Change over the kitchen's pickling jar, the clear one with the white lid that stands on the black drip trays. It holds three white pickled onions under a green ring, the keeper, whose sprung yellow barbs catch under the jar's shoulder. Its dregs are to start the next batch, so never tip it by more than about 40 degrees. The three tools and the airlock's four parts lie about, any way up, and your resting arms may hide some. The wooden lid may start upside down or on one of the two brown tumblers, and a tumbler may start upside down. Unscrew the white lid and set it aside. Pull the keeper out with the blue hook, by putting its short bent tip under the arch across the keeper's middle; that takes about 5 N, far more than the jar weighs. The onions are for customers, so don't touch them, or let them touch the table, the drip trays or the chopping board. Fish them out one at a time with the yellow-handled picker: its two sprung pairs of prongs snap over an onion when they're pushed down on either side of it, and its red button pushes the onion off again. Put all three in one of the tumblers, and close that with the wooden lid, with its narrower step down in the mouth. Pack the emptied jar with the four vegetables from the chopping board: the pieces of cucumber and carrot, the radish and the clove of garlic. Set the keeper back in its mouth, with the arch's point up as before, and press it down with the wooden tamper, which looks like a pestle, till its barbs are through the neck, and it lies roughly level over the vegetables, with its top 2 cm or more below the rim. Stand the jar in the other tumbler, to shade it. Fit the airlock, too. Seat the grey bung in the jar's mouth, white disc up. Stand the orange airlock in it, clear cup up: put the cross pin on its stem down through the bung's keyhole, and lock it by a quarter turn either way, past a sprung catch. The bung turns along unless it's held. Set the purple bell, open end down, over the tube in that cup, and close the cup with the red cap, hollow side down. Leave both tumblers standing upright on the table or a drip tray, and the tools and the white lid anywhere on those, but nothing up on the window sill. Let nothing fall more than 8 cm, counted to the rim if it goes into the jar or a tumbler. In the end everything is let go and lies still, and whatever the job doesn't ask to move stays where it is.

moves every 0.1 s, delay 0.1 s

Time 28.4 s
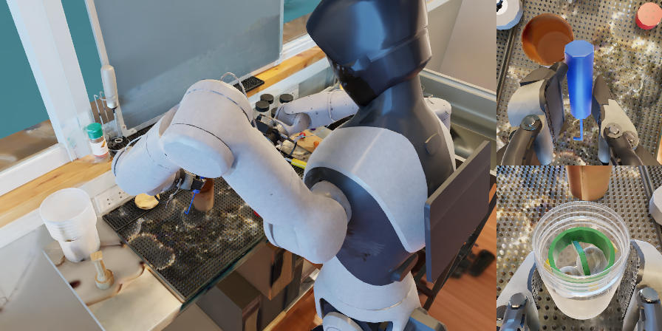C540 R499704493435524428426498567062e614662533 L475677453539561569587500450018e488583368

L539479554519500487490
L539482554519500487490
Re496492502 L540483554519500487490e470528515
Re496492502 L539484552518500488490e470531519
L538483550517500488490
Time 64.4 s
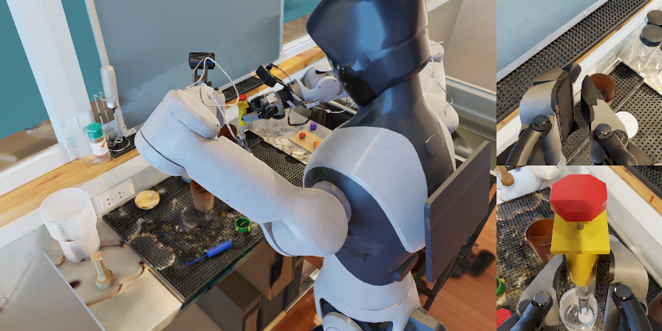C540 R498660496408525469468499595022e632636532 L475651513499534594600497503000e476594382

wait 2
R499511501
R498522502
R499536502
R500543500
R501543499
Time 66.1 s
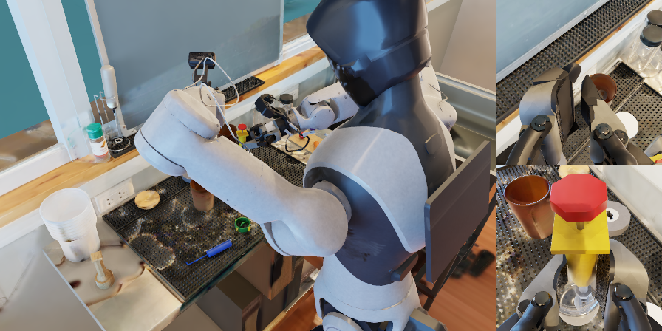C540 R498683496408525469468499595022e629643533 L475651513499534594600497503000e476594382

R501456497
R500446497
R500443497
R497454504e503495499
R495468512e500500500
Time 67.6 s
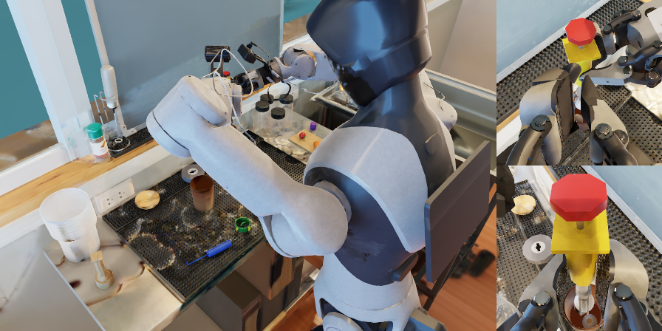C540 R485661533408525469468499595022e619642535 L485651523498534594600497503000e479593393

R499499499
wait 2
R500508499
R500517499
R500528499
R500533499
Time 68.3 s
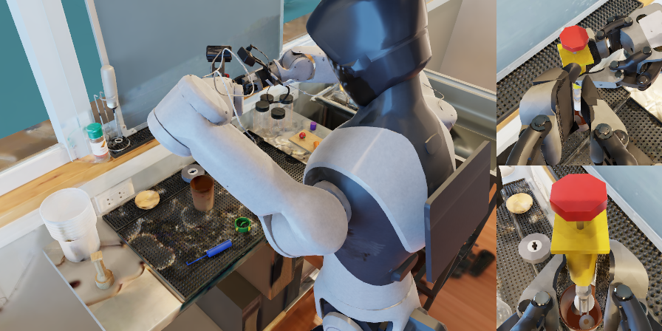C540 R484666533408524469468498595022e618643535 L486651523498534594600497503000e480593395

R501528499 L500501510
R501521500 L500502521
R500511500 L501504531
R500506500 L501505536
L501505530
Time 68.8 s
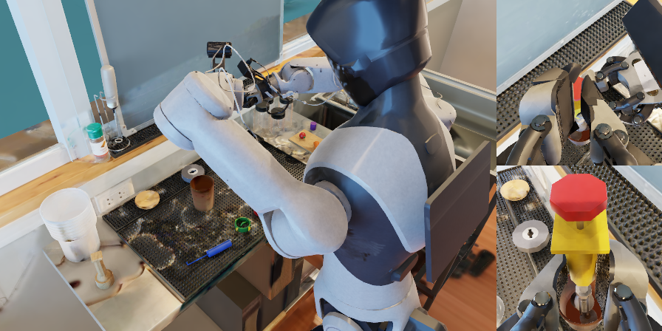C540 R485674533408525469468498595022e618646535 L485652532498534594600497503000e481595401

L501505522
L501509511
L501513503
L501516500
L500517499
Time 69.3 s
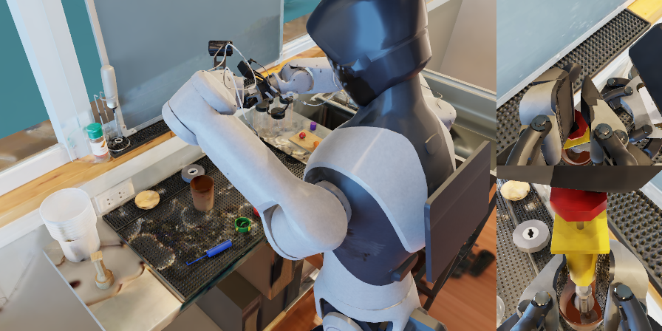C540 R485675533408525469468499595022e618646535 L485656540498533594600497503000e482599409

L500512499
L500507498
L500493499
L500483499
L500480489
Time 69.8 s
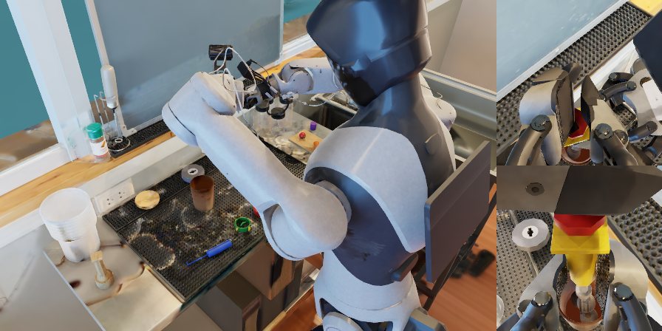C540 R485675533408525469468499595022e618646535 L486656540498534594600497503000e481599408

L500484479e492492477
R500490500 L500492469e489492470
R500482500 L501495463
R500473500 L500497469
R500470501 L499498477
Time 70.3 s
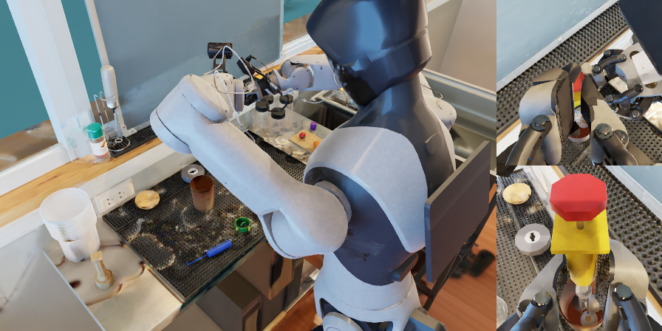C540 R484670533408525469468499595022e618645535 L486651528499534594600497503000e479595398

R500474501e502498500 L499499488
R501480501e501501500 L499500495
R501492500
hold
R501502500
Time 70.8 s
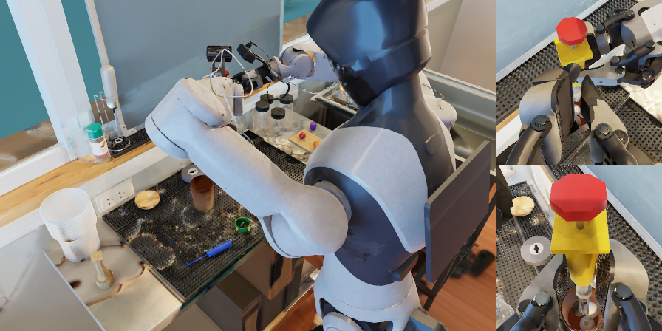C540 R484661533408524469468498595022e618643535 L486651523499534594600497503000e478594393

R501502500
R501502500
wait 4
R509496503499500499490 L495506494499500500540
R519492506 L489511488498500500540
R529493507499504494490 L478523478496498500540
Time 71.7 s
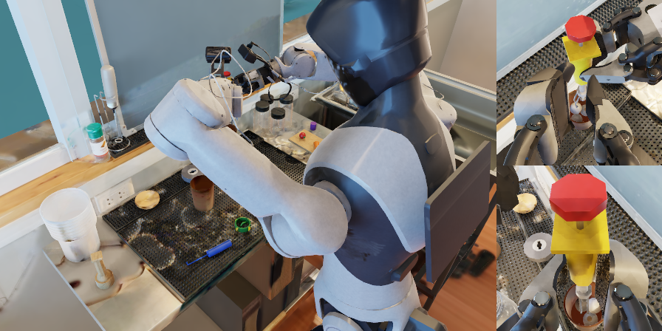C540 R487661533409526469468500595022e620643535 L484652522498534594600497503018e477595392

R535499505498507489490 L470530470495497500540
R532509498496509484490 L465536464494497499540
R527519494495512479490 L464537463493496498540
R523525488494512477490 L463538462493496499525
R521525486494512477490 L464538462493497499512e487516475
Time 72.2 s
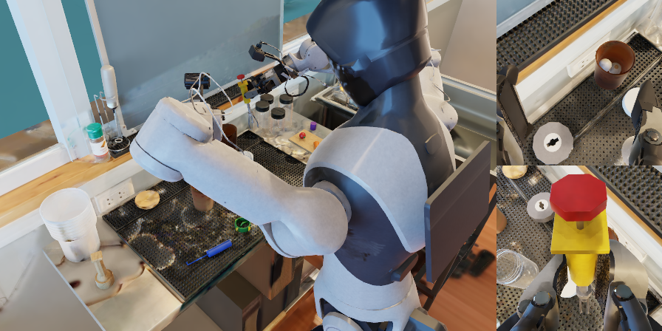C540 R502667533417552482489515598022e630639533 L467670504494544590600497508092e472599381

R520527487495512476490 L463538462493496499500e488517475
R519526485495511476490 L463538463493496498500
R519526485494512476490e484497503 L464539463493496498500
R519527486494512476490e480498503 L462538462493496499500
R518527485494512477490 L462539461493496499500
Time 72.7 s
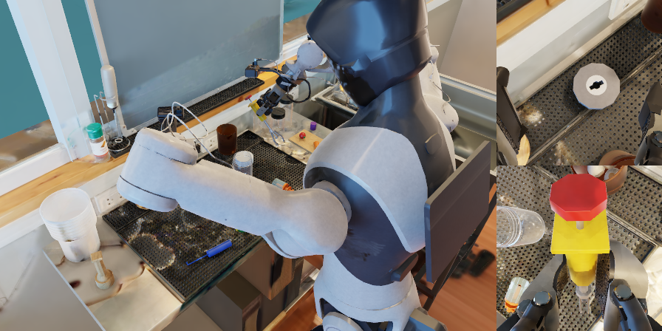C540 R512680529441580492518523595021e627636533 L452686487490553584599497513094e469605371

R519527486494512476490 L462538462493496499500
R519527487494512476490 L463538463493496499500e493518485
R519527487495512476490 L464537463493496499500e493519486
R519528487495512476490 L469532469494496499500
R519528487494512475490 L474526474495497499500
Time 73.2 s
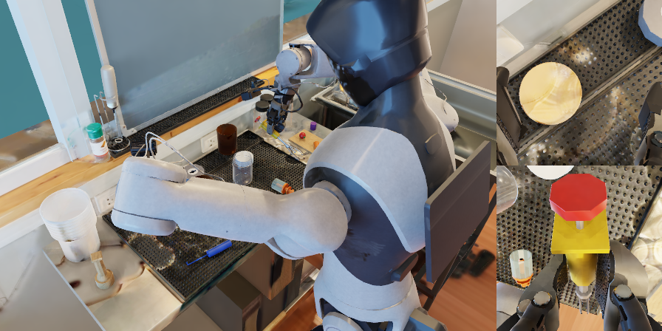C540 R524696521482598491552517584021e612633534 L433705467486564576598498520094e466612364

R519529488494512476490 L483518482497498499500
R519530489495512476490e465489493 L488513487
R516534491496510481490e470493493 L495506495
R511534497498507486490 L497503498
R506529499499503493490
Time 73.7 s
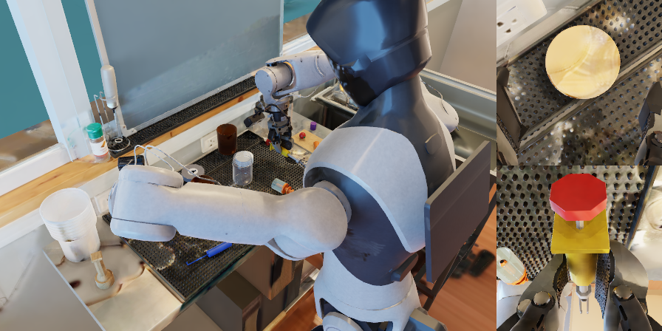C540 R532711517515597482571502571021e599630532 L428711461485566574598498522094e465614363

R503524499500501497490
R500513500500500499522e494498498
R500505500500500499522e495494498
R500500503502500500518
R500500503
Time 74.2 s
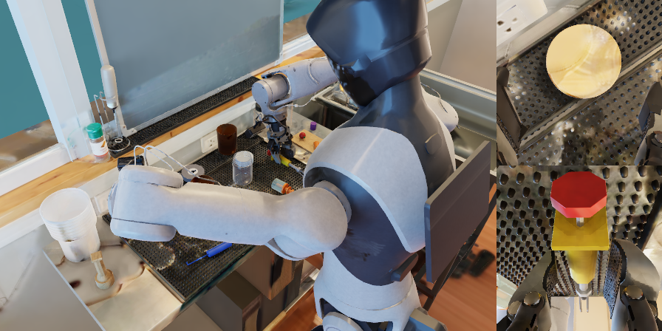C540 R532717516517597481571501570041e596632531 L428711461485566574598497522094e465615364

R500500502
R500500502
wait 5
L499508508
L498516516
L498519517
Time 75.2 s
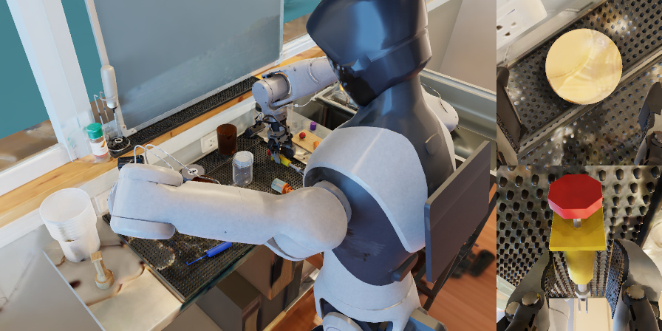C540 R533717516517597482571500570041e596632531 L427713465485565574598497522094e464616367

L498517515
L498510508499500501460
L499504503499500501460
L499501500500499500460
L499500499500499500460
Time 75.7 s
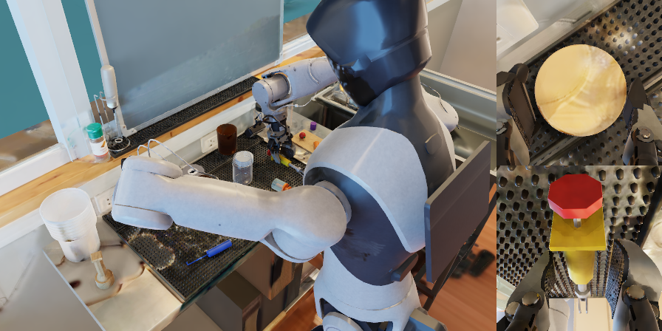C540 R533717516517597482571500570041e596632531 L427718469485566574598498522070e462618373

L499500499500500500460
L500500499500500500460
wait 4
R497488503 L501488501
R495475505 L502476502
R496460520502494504500 L516465517500498500490
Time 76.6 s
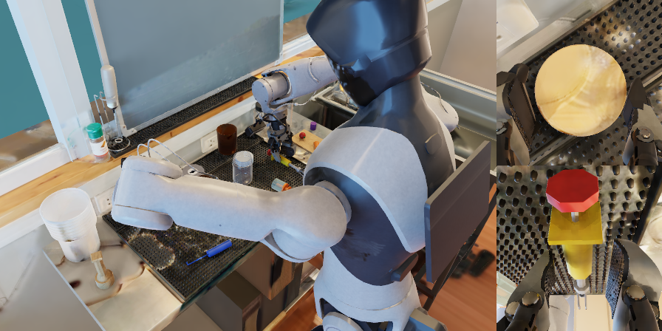C540 R532714517517597482571500570041e597630531 L427715468485566573598498522070e463617373

R499453534504488507500e513465493 L531464530
R505454547506483511500e525466495 L547464542501499500490
R510459553507480513500 L549467544501498501490e506487517
R519477549507479514500 L552471545501499500490e505490523
R525492543506479514500 L551472547501499499490
